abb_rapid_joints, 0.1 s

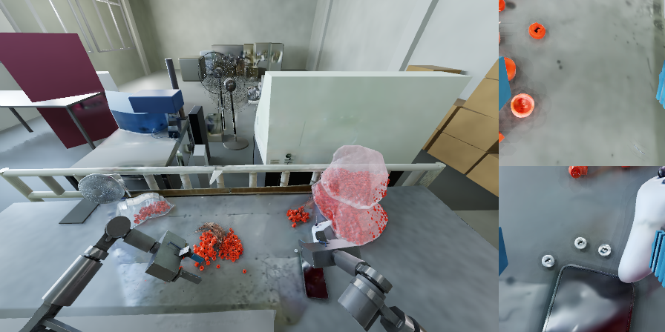R joints 106 -85 45 107 -11 -82 -142, 393 -237 108, 67 9 -74, 14 -99 0, 74. L joints -99 -79 107 -95 -61 90 49, 314 182 58, -11 -74 -66, -93 -17 34, 74. Torso joints 166. Base. Camera 55 -1 727, 80 0 -61, 1 -100 0
T_ROB_R: MoveAbsJ [106.1,-85.3,45.0,107.3,-11.2,-82.0,-142.1], vmax, fine, tool0;
T_ROB_R: g_MoveTo 74.0;
T_ROB_L: MoveAbsJ [-99.2,-79.0,106.7,-95.5,-60.8,90.5,48.9], vmax, fine, tool0;
T_ROB_L: g_MoveTo 74.0;
Set_torso [166.0];
Set_base [0.0,0.0,0.0];

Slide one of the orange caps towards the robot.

T_ROB_L: MoveAbsJ [-98.9,-79.0,106.7,-95.6,-60.7,90.3,48.9], vmax, fine, tool0;
Set_base [-0.2,0.0,0.0];
